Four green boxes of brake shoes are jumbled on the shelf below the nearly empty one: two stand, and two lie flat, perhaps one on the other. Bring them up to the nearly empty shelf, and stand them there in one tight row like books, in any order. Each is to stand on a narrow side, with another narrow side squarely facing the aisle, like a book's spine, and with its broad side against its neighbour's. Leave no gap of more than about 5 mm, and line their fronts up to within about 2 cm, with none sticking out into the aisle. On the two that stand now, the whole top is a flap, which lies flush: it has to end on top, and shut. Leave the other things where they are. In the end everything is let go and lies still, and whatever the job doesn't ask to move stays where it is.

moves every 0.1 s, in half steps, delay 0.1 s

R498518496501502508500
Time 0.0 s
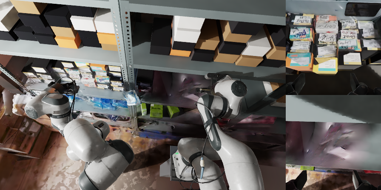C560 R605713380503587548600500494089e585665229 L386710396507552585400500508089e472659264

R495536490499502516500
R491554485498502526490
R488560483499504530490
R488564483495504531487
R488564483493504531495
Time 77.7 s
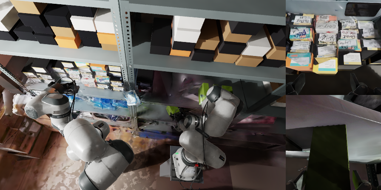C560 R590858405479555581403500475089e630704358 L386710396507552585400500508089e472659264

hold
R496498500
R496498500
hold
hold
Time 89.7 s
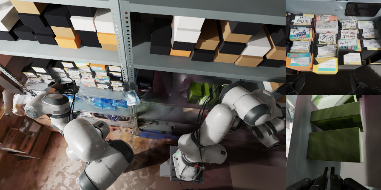C560 R683766382476534591503407536009e617653328 L386710396507552585400500508089e472659264

R504516544
R507508534
R507504530
R501512538
R503512534
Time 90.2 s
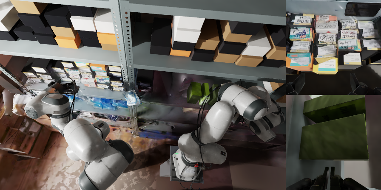C560 R683771392475534591504407536009e619658334 L386710396507552585400500508089e472659264

R504502518
R503500512
R501502514
R502504520
R502506520
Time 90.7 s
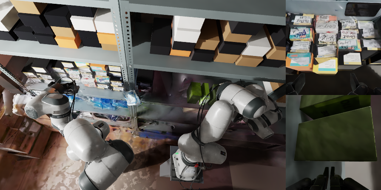C560 R684772395475534591504407536009e619660337 L386710396507552585400500508089e472659264

R502504518
R502504518
R503500512
R503500508
R502498504
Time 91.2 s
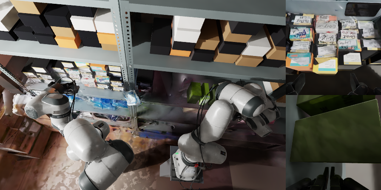C560 R684773398475534591504407536009e619661338 L386710396507552585400500508089e472659264

R502498504
R502498504
R502498504
hold
hold
hold
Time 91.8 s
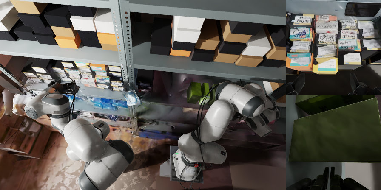C560 R684773398476533591504406535009e619661338 L386710396507552585400500508089e472659264

hold
R492500505
R485502507
R473504510
R467504511
R460500507
R456500506
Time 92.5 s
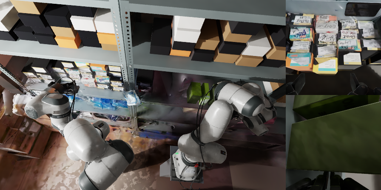C560 R678774401475533591504406535009e616659338 L386710396507552585400500508089e472659264

R454498504
R456498504
R456498504
R456498504
R454500502
